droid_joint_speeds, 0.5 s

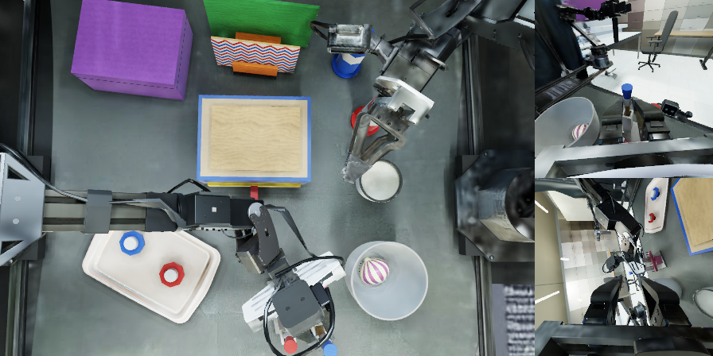R joints -42 -3 28 70 87 -25, 42 -116 257, -77 54 -33, 27 -20 -94, 26. L joints -1 34 2 84 -56 -57, -198 -102 140, -83 -49 -26, -50 86 -1, 16. Camera -5 -1 700, 8 -3 -100, 0 -100 3

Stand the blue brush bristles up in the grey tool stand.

[0.00, 0.00, 0.00, 0.00, 0.00, 0.00, 0.59, 0.00, 0.09, 0.03, -0.10, -0.03, 0.16, 1.00]
